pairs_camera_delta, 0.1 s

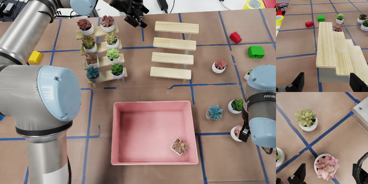R 426 148 682, 33 59 74, -63 72 -30, 84. L 40 -324 795, 79 34 52, -13 91 -40, 80. Camera 802, -4 -41 -91

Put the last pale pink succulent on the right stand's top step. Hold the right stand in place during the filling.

R: position x=+0 y=+0 z=+0 grip=+1 | L: position x=+4 y=+1 z=+0 rotation rx=+0.1 ry=+0.1 rz=+0.3
